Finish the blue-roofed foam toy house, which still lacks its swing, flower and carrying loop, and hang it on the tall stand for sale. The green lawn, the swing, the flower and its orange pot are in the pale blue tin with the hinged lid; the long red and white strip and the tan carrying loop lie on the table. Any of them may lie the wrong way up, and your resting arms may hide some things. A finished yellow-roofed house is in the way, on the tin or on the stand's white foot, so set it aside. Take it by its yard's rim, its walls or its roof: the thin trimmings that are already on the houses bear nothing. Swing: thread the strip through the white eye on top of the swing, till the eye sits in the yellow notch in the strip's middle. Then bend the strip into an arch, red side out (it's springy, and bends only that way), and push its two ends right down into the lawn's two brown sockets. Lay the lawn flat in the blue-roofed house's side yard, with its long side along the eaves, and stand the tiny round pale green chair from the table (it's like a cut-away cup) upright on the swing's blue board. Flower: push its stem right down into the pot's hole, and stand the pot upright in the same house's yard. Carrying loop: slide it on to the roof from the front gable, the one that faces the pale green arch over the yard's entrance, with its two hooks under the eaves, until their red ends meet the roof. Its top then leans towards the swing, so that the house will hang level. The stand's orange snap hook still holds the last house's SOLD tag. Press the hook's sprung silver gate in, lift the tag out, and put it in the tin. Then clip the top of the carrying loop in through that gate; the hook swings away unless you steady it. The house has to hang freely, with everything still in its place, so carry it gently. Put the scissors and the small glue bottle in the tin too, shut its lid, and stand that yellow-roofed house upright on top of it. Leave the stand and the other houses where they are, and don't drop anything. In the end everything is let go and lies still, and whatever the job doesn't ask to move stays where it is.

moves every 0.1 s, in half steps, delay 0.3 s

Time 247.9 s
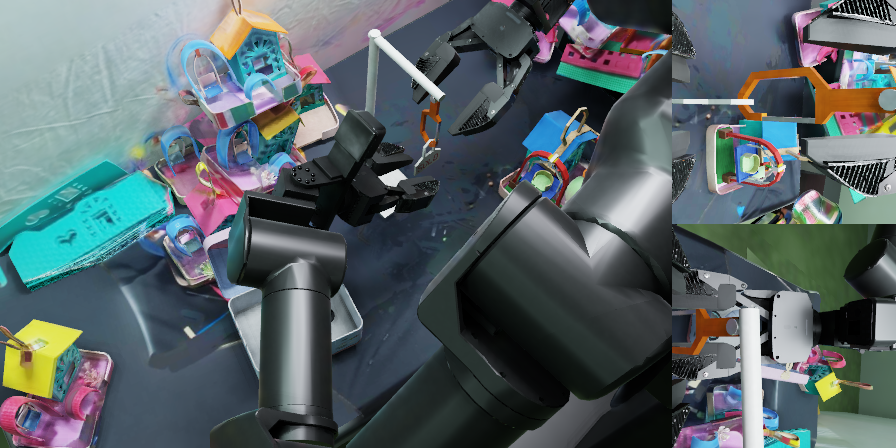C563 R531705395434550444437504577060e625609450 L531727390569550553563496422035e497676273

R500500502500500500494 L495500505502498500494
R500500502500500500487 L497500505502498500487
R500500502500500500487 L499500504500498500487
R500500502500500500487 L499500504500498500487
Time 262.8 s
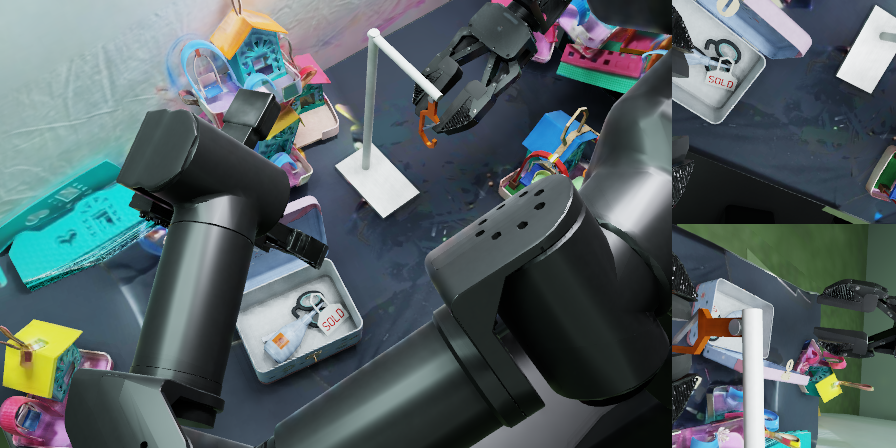C563 R531705395435550443436505577024e625609450 L489712350542590508581466452043e474645271

L487498539495532515500
L486506537496532513500
L488516535496532513500e487478555
L486524535494530513500e490476557
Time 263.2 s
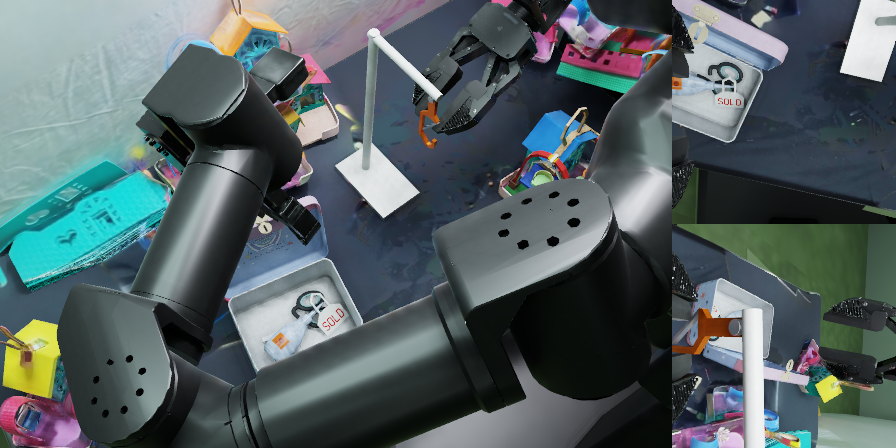C563 R531705395435550443436505577024e625609450 L486709358533594496571472436043e470642284

L484532537497526515500
L486534535498522513500
L489530528499518508500
L491518518501510506500
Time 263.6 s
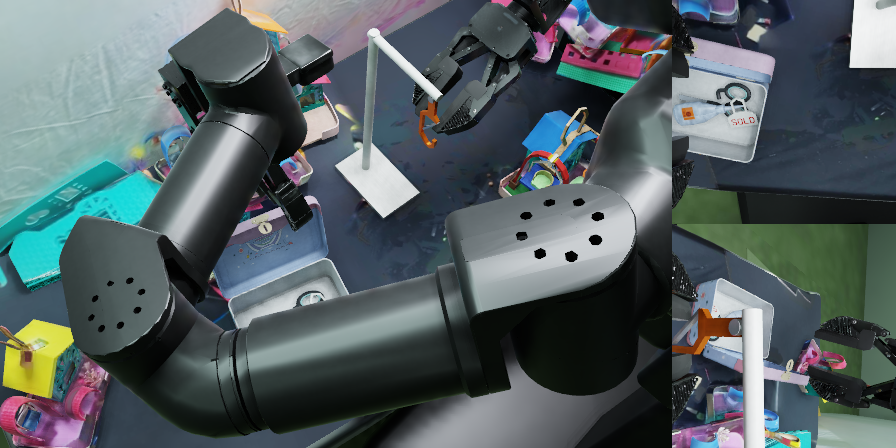C563 R531705395435550443436505577024e625609450 L484713365522596485556475421043e468639295

L493514516501508506500e498484521
L493516517501510506500e496480525
L493514516499510506500
L492512514499508504500
